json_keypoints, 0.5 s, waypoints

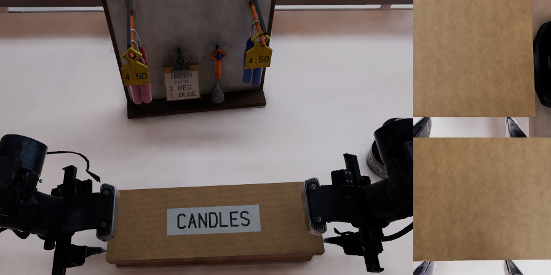R 288 -182 86, 13 46 -88, 98 5 17, 56. L 274 182 72, 17 -52 -83, -99 -6 -16, 57. Camera 4 -1 721, 58 2 -82, 2 -100 -1
{"right": {"points": [271.9, -237.5, 191.5, 250.3, -183.8, 79.8, 324.7, -180.3, 92.7]}, "left": {"points": [254.2, 245.1, 172.3, 236.4, 180.0, 65.9, 311.9, 184.2, 78.3]}}

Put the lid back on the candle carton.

{"right": {"points": [277.2, -242.7, 176.1, 254.8, -179.7, 69.4, 329.5, -176.2, 82.8]}, "left": {"points": [256.1, 237.9, 176.7, 240.2, 174.6, 69.1, 314.6, 178.5, 82.4]}}
